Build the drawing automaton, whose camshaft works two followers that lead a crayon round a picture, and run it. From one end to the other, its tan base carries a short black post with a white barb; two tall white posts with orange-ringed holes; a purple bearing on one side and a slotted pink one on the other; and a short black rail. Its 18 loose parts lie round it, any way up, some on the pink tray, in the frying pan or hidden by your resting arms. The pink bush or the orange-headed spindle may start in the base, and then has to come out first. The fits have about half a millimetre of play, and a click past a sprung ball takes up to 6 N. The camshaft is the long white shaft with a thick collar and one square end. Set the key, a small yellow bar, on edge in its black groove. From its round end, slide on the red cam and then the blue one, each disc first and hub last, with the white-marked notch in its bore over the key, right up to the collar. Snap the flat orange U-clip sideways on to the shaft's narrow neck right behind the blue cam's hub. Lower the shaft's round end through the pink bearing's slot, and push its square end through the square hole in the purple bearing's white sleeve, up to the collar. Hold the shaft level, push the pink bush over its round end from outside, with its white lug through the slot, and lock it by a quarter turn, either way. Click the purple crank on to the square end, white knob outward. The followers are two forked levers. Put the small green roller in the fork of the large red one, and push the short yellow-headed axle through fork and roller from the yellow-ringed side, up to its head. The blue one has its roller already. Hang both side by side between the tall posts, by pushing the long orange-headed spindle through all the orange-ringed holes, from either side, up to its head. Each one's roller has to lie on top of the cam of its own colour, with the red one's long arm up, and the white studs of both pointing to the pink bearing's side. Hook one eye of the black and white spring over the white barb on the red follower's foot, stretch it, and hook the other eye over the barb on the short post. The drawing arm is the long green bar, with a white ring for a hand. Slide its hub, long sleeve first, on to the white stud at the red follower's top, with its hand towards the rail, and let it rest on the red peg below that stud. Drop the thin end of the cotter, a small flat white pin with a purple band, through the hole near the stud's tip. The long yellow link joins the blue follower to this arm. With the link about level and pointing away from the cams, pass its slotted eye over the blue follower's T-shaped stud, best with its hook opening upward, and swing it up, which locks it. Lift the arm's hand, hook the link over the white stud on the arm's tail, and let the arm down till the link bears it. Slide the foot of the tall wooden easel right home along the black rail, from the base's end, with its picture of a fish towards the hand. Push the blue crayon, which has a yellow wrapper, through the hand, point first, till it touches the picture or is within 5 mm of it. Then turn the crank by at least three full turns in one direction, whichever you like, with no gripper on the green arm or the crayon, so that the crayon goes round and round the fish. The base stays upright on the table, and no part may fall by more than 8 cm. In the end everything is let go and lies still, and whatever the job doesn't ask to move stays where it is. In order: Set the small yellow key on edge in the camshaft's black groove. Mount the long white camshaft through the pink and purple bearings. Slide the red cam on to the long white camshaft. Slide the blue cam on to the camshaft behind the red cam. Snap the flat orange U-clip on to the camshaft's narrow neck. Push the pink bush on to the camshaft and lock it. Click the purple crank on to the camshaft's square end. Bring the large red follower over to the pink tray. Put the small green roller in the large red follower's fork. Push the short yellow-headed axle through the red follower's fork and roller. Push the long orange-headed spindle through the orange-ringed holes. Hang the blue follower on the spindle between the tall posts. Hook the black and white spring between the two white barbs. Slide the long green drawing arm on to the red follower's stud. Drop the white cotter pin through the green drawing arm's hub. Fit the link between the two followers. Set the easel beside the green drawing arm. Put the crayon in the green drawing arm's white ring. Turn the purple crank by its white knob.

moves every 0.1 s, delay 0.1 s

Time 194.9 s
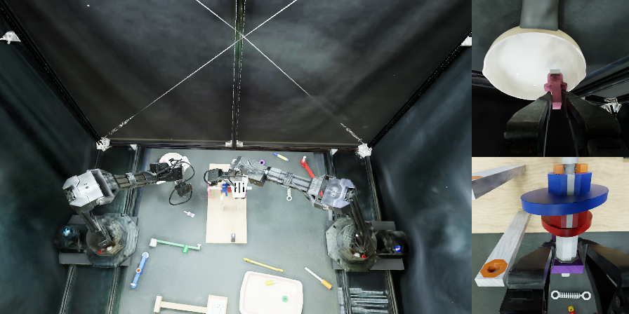C564 R509792352500600499501501600022 L432798382466582546417497444009

L506490503
L506492503
L506492503501502498491
L506492502
